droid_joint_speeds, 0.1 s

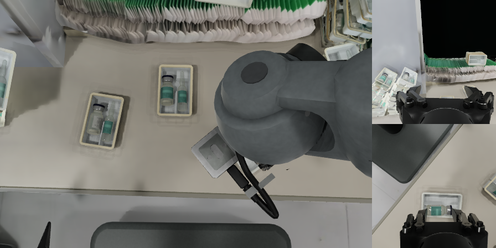R joints 25 61 -92 99 6 -34 -57, 412 -96 65, 7 -9 -99, 77 64 0, 51. L joints 126 -75 -37 -136 -9 -2 1, 289 208 222, 94 -16 -30, -16 -99 0, 89. Camera 288 -3 714, 23 1 -97, 1 -100 -1

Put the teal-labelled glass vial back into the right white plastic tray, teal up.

[-0.07, 0.10, 0.01, -0.06, 0.00, -0.20, 0.01, 0.54, 0.00, 0.00, 0.00, 0.00, 0.00, 0.00, 0.00, 0.00]
